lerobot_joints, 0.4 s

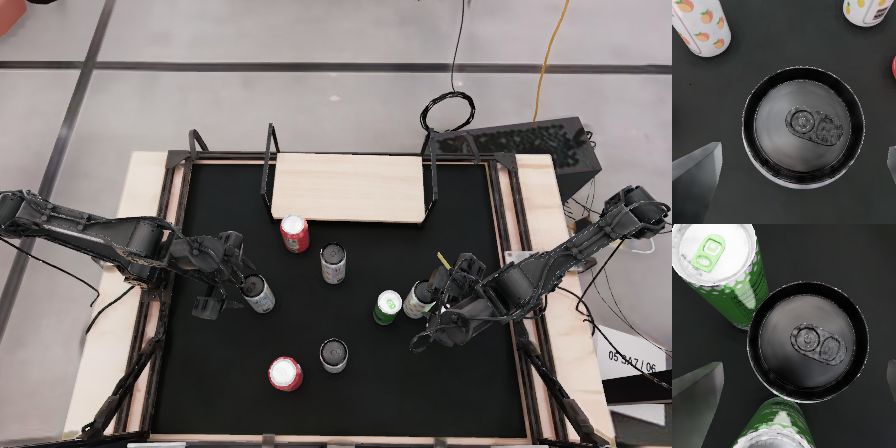R joints 32 74 55 -56 25 56, -72 -202 152, 24 43 -87, 88 -47 1, 80. L joints -10 51 36 -37 1 0, -50 210 148, -12 -61 -78, -98 19 0, 80. Camera -291 3 1048, 40 1 -92, 1 -100 0
{"right_j1.pos": 31.7, "right_j2.pos": 74.5, "right_j3.pos": 54.9, "right_j4.pos": -55.8, "right_j5.pos": 24.9, "right_j6.pos": 55.8, "right_grip.pos": 100, "left_j1.pos": -10.5, "left_j2.pos": 51.1, "left_j3.pos": 35.9, "left_j4.pos": -36.7, "left_j5.pos": 0.6, "left_j6.pos": 0.5, "left_grip.pos": 100}

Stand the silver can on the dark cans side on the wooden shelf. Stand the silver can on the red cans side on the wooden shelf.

{"right_j1.pos": 28.1, "right_j2.pos": 77.1, "right_j3.pos": 51.2, "right_j4.pos": -47.8, "right_j5.pos": 23.9, "right_j6.pos": 52.0, "right_grip.pos": 96, "left_j1.pos": -11.0, "left_j2.pos": 57.8, "left_j3.pos": 33.3, "left_j4.pos": -27.3, "left_j5.pos": -0.1, "left_j6.pos": -0.6, "left_grip.pos": 95}
